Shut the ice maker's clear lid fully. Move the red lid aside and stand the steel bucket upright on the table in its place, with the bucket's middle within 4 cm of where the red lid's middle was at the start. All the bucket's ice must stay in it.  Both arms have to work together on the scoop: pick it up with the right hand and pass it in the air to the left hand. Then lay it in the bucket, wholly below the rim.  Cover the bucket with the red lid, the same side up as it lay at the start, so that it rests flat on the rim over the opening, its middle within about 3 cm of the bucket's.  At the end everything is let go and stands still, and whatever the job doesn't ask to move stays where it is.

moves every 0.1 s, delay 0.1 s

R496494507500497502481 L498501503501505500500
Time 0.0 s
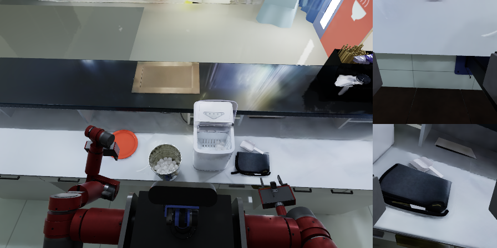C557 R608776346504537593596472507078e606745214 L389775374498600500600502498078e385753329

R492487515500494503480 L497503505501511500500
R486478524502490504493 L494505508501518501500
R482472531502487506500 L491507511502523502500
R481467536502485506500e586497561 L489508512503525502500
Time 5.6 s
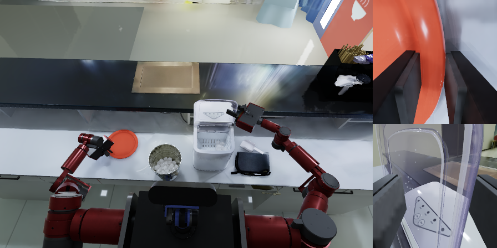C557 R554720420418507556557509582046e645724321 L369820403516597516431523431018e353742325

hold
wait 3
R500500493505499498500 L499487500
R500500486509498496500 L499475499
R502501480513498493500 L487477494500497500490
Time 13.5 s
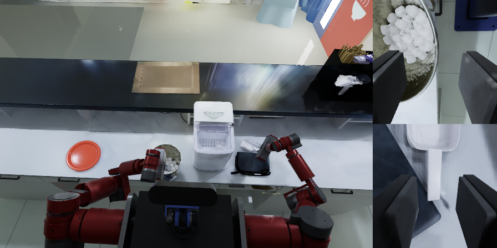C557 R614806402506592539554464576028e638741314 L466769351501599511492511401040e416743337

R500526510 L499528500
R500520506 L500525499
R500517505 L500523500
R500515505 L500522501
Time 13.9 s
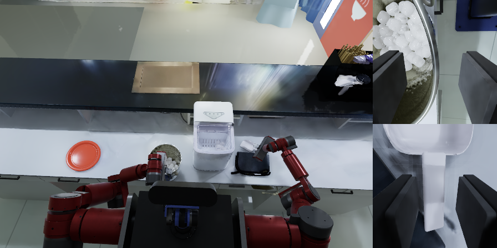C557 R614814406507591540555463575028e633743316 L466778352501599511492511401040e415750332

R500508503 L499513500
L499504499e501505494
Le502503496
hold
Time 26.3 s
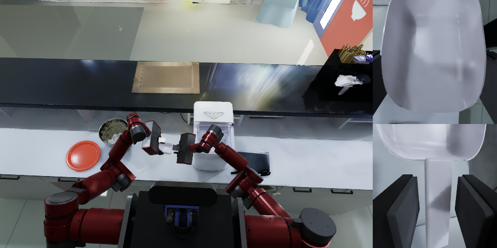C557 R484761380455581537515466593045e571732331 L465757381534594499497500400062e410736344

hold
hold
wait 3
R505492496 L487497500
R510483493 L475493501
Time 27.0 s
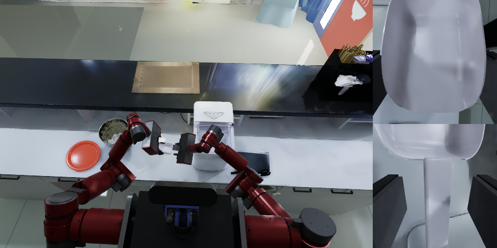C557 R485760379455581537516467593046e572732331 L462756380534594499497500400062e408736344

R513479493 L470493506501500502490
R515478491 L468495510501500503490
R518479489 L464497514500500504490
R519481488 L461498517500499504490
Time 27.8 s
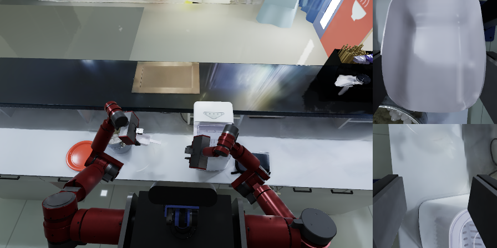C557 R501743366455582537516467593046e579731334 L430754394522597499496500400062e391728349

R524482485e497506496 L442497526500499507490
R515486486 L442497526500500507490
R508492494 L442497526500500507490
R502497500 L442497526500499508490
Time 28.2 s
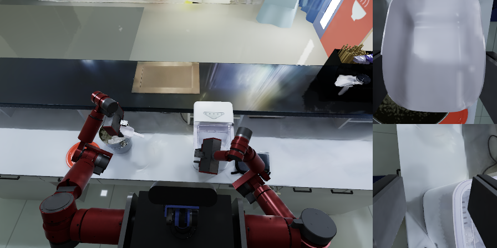C557 R511735359455581537516466593046e580732334 L403753408511599500495500400062e380715353

Re495505496 L445497524500499507490
Re494505495 L448496522500499506490
L460496517500500505490
L471496512500500504490
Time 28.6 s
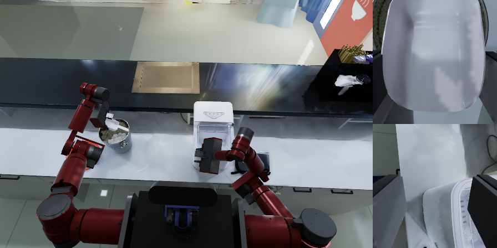C557 R511735359455581537516466593046e579733333 L382752419502600500496500400062e376702354

L485498506
L497498501
hold
hold
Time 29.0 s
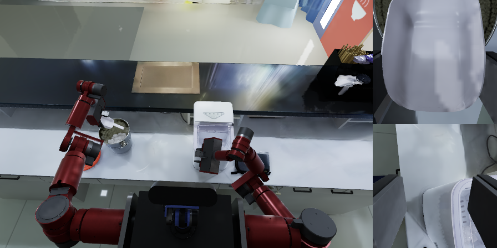C557 R511735359455581537516466593046e579733333 L378752420500600500496500400062e377698355

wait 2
L500512500
L500524500
L500537498
L500544498
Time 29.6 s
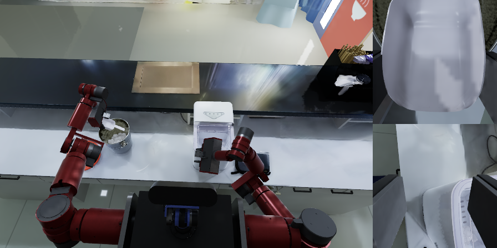C557 R511735359455581537516466593046e578733333 L378761421500600501496501400062e376703354

L499547497
L499547497
L500539497
L500531497
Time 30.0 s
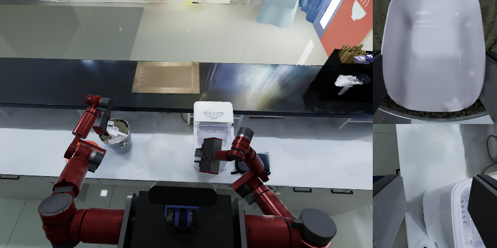C557 R511735359455581537516466593046e578733333 L378780420500600501496501400061e376712353

L500525498
L500521499
L500519499
L501519499
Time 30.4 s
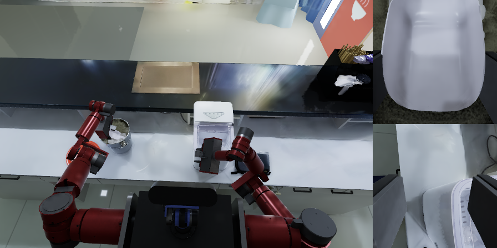C557 R511735359455581537516466593046e578733333 L378789420500600501496501400061e378715353

L500511499
L500502499
hold
hold
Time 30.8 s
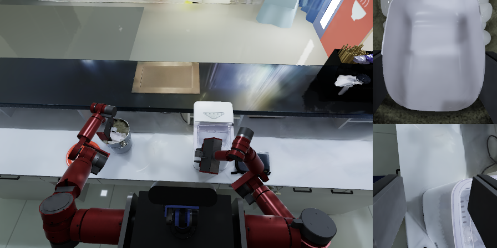C557 R511735359455581537516466593046e578733333 L378792420500600500496500400061e379715353

L500500500500500500514
L500500500500500500507
hold
hold
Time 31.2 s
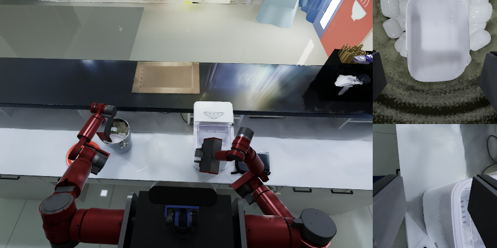C557 R511735359455581537516466593046e578733333 L378792420500600500496500400069e379715353

hold
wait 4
L500488500
L500475500
L500463501
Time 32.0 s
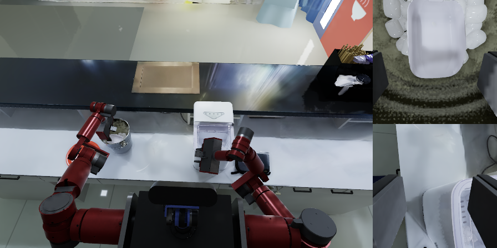C557 R511735359455581537516466593046e578733333 L378788420500600500496500400068e378714353

L500455501
L495454499
L490455497
L472474487
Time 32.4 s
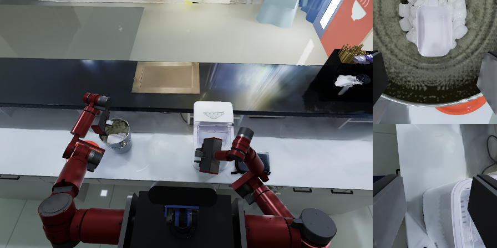C557 R511735359455581537516466593046e578733333 L376767418500600500496500400068e371711351

L456492477
L447502471
L446503471
L446504471
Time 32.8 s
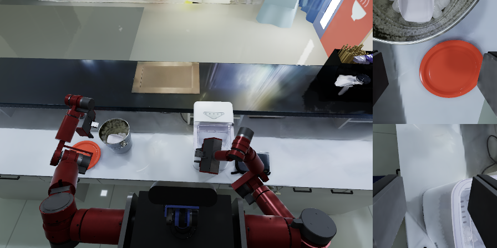C557 R511735359455581537516466593046e578733333 L359765410500600500495500400068e359714345

L446504470
L450512468502503500500
L454520467504507499500e472522461
L461532465506512499500e476529454
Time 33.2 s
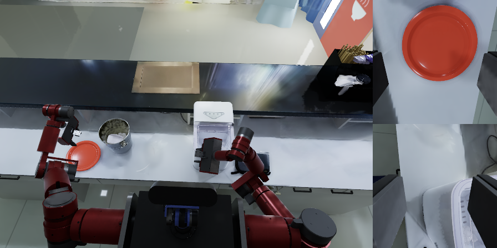C557 R511735359455581537516466593046e578733333 L334770396501600504489504401068e344721330

L469540466508515499500
L473542466508515499500
L476542467508515498500
L481534473505512499500
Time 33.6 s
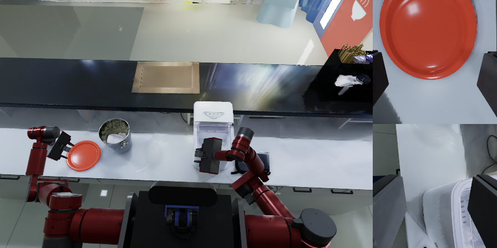C557 R511735359455581537516466593046e578733333 L323785386507598517468518407068e336731313

L486525479503509499500
L493513489502505499500
L498504496
hold
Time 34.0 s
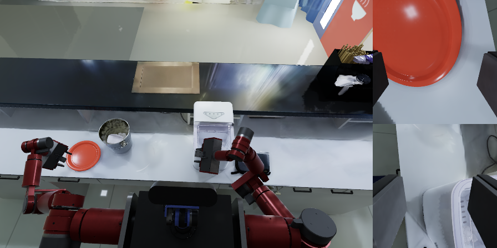C557 R511735359455581537516466593046e578733333 L318793379510597520457523412068e335736303

hold
L499512498500499500460
L498525496500499500460
L499534494499500500477
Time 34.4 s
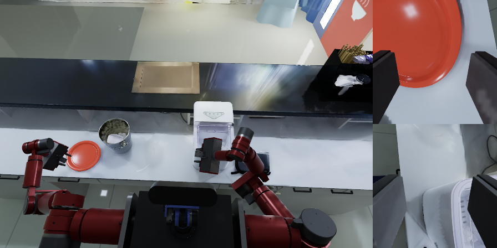C557 R511735359455581537516466593046e578733333 L318798379510597521458523412033e336737303

L499539494499500500495
L500533495
L500525496
L500520497
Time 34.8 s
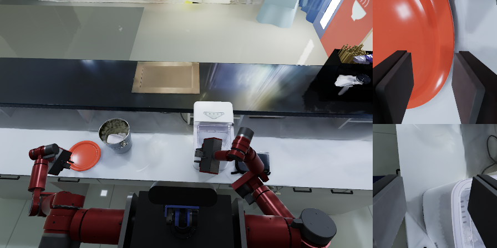C557 R511735359455581537516466593046e578733333 L317812377510597520458523412029e339741302

L501518498
L501514499
L501509500
L500507500
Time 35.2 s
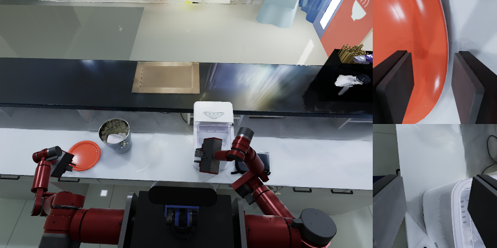C557 R511735359455581537516466593046e578733333 L317818377510597520458522412029e340742303

L500507500
L500505500
L501501500
hold
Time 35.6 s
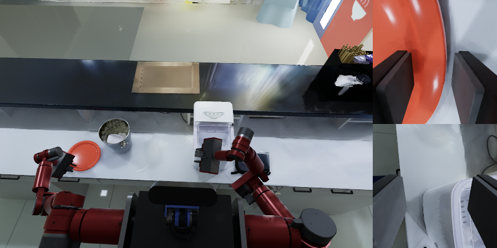C557 R511735359455581537516466593046e578733333 L317820377510597520458522412029e340743303

hold
hold
L500501500500500500471
L500500500500500500471
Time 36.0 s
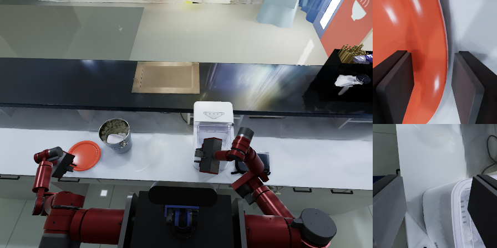C557 R511735359455581537516466593046e578733333 L317820377510597520458522412023e340743303

L500500500500500500482
L500500500500500500482
L500500500500500500483
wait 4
L500489500
L500477500
L499472501
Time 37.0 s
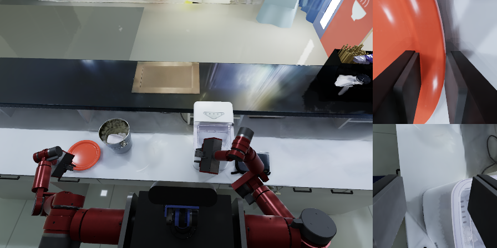C557 R511735359455581537516466593046e578733333 L317815377510597520458522412018e339742302

L499472501
L499467502
L499462503
L498451504
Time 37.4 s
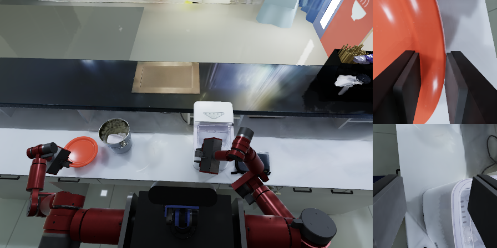C557 R511735359455581537516466593046e578733333 L318803377510598520458522412018e337739302

L498443505
L498440506
L499439506
L510444509501498501490
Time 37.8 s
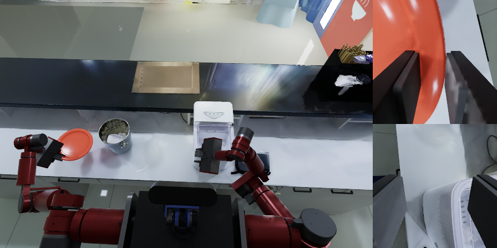C557 R511735359455581537516466593046e578733333 L318776378510598519458522412018e332730305

L521449511501497501490
L536469513501496501490
L546486516501494501490
L551497515501494500490
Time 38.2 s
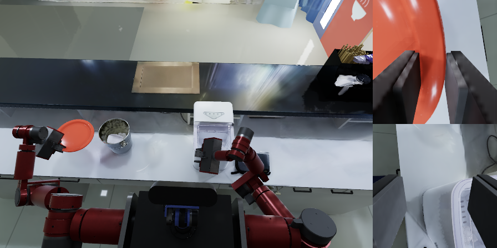C557 R511735359455581537516466593046e578733333 L330763382508598520465522409018e332726310

L551501515501494500490
L552502515500495499490
L552501515501495499490
L552501515501494500490e526515526
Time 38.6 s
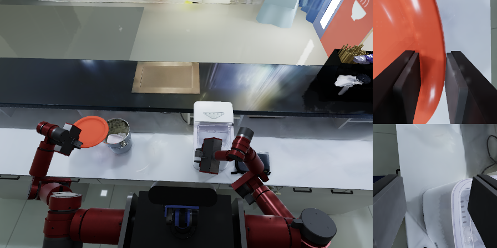C557 R511735359455581537516466593046e578733333 L355763388505597522476522406018e340731319

L552502515500495500490e530514528
L549501514501496499490
L543501512501496499490
L533503509500497500490
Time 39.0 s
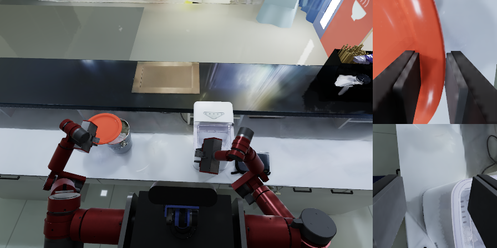C557 R511735359455581537516466593046e578733333 L373764392503597522483523404018e350735327

L525503507500498500490
L519509505500498500490
L514514504
L507514501
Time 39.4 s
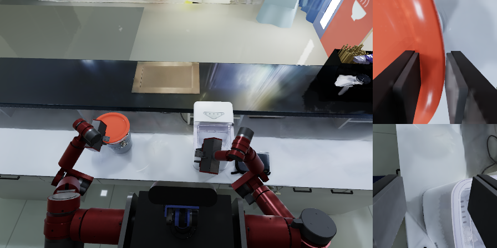C557 R511735359455581537516466593046e578733333 L383768395502597523487523404018e356738331

L502513499
L500512499
L500511500
L500506500
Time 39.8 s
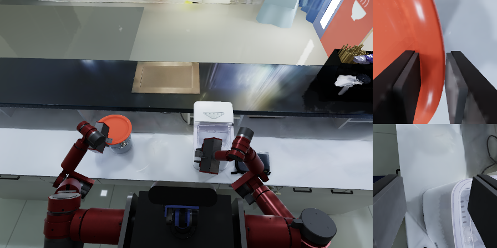C557 R511735359455581537516466593046e578733333 L384773395502597523487523403018e357740330

Le504504499
Le504504499
hold
hold
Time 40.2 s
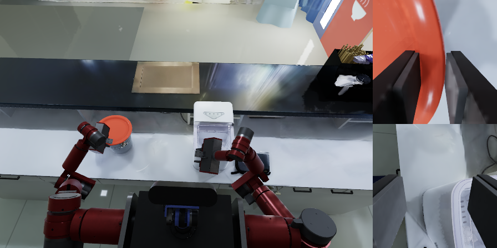C557 R511735359455581537516466593046e578733333 L384773395502597522487523403018e358741329

hold
L500500500500499500522
L500500500500499500522
L500500500500500500513
hold
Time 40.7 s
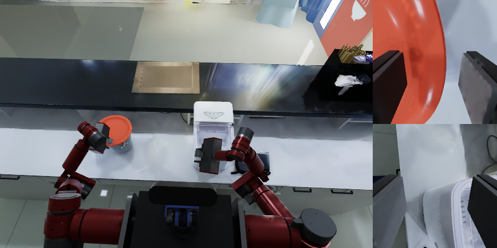C557 R511735359455581537516466593046e578733333 L384773395502597523487523403040e358741330

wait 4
L500490500
L499480499
L493477499
L487477497
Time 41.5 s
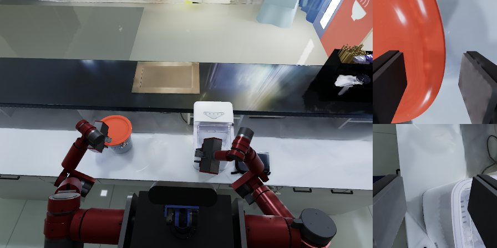C557 R511735359455581537516466593046e578733333 L383767394502598522488522403040e357738331

L477478494
L469480492
L465482490
L464483490
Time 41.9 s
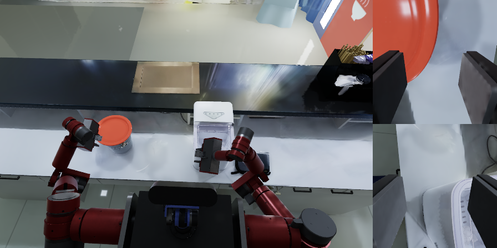C557 R511735359455581537516466593046e578733333 L371758391503597522487522403040e351734330

L470487492
L477490493e494497495
L488495496e499500498
L498499500
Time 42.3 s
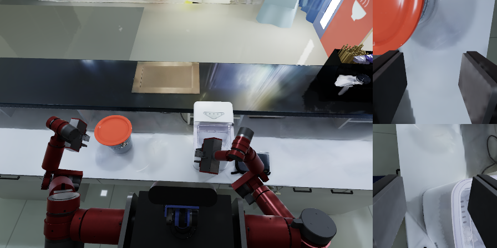C557 R511735359455581537516466593046e578733333 L361754389502597522488523403040e347732327

hold
hold
hold
hold
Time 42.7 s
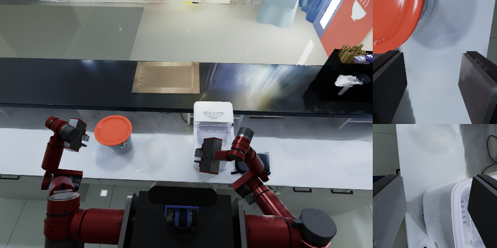C557 R511735359455581537516466593046e578733333 L361754389502597522488523403040e347732327

hold
hold
hold
hold
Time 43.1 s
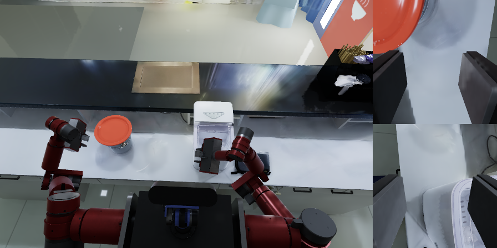C557 R511735359455581537516466593046e578733333 L361754389502597522488523403040e347732327

hold
hold
hold
hold
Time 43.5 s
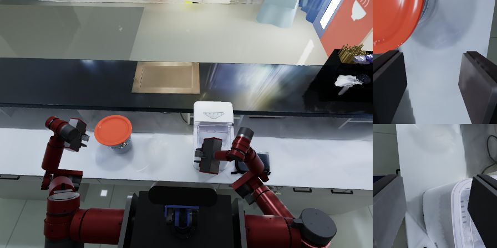C557 R511735359455581537516466593046e578733333 L361754389502597522488523403040e347732327

done
